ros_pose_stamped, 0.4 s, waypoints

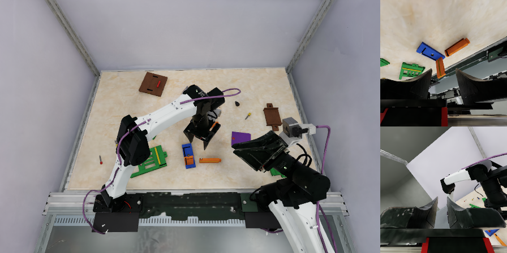R 92 -137 377, 33 80 50, 81 2 -58, 24. L 222 -35 122, -10 -12 -99, -55 -82 16, 65. Camera -108 -19 862, 48 3 -88, 0 -100 -3
right_pose: {position: {x: 0.0916, y: -0.1372, z: 0.3769}, orientation: {x: -0.489, y: -0.109, z: -0.499, w: 0.707}}
right_gripper: {position: 0.0237}
left_pose: {position: {x: 0.2225, y: -0.0349, z: 0.1220}, orientation: {x: 0.954, y: -0.290, z: -0.032, w: 0.073}}
left_gripper: {position: 0.0651}

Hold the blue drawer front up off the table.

right_pose: {position: {x: 0.0917, y: -0.1373, z: 0.3771}, orientation: {x: -0.490, y: -0.108, z: -0.499, w: 0.707}}
right_gripper: {position: 0.0241}
left_pose: {position: {x: 0.2297, y: -0.0103, z: 0.1036}, orientation: {x: 0.987, y: -0.106, z: -0.112, w: 0.047}}
left_gripper: {position: 0.0656}
